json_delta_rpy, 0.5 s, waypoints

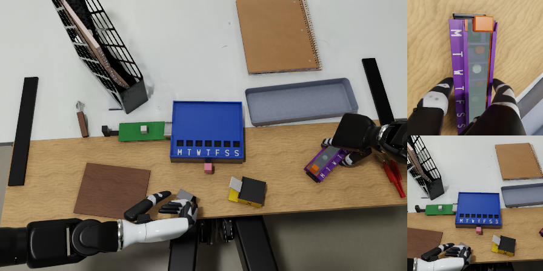R 483 -268 13, 11 13 -99, 70 70 17, 50, tips 10 35 210, 15 98 204, -3 54 137, -25 64 135, -47 75 135. L 350 95 62, 73 -39 -57, -47 -88 0, 58, tips 5 35 183, 15 143 185, 25 88 133, 47 95 126, 69 106 120. Camera 119 51 891, 42 0 -91, -1 -100 0

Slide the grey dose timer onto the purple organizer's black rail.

{"right": {"position": {"x": -1.1, "y": -0.8, "z": -1.8}, "rotation": {"roll": -0.6, "pitch": 0.4, "yaw": -0.3}, "grip": 0.37, "thumb": {"thumb_x": 0.1, "thumb_y": -0.4, "thumb_z": 0.0}, "index": {"index_x": 0.2, "index_y": 0.7, "index_z": 0.0}}, "left": {"position": {"x": 8.3, "y": -6.7, "z": -33.3}, "rotation": {"roll": 0.1, "pitch": 0.1, "yaw": -0.2}, "grip": 0.68, "thumb": {"thumb_x": 0.1, "thumb_y": 0.8, "thumb_z": 0.5}, "index": {"index_x": 0.1, "index_y": -0.6, "index_z": 0.0}, "ring": {"ring_x": 0.0, "ring_y": 0.0, "ring_z": -0.1}}}
